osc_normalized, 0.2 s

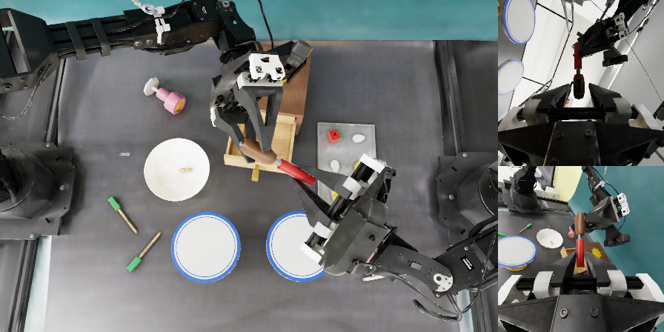R -28 -68 268, 65 69 -32, 74 -48 47, 15. L 3 -4 292, -96 -28 -4, 9 -42 90, 39. Camera -173 1 787, 29 1 -96, 3 -100 -1

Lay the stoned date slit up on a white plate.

[0.000, 0.000, 0.000, 0.000, 0.000, 0.000, 1.00, -0.004, 0.006, -0.004, -0.017, -0.001, 0.000, 0.38]
